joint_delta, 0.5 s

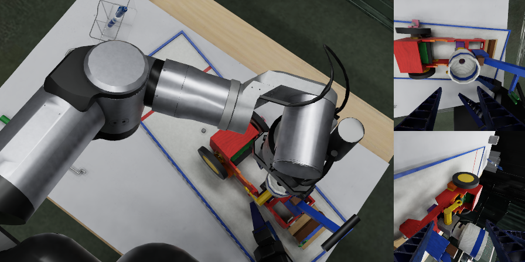R joints -22 -52 76 -98 95 19 -66, 299 -42 109, 50 73 -46, 2 52 85, 89. L joints -80 23 -68 -74 76 84 31, 362 -21 196, -2 -5 -100, -16 -99 5, 61. Camera 146 -2 1197, 19 14 -97, 59 -81 0

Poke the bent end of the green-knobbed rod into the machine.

R500500500500500500500501 L610648541312526468352478
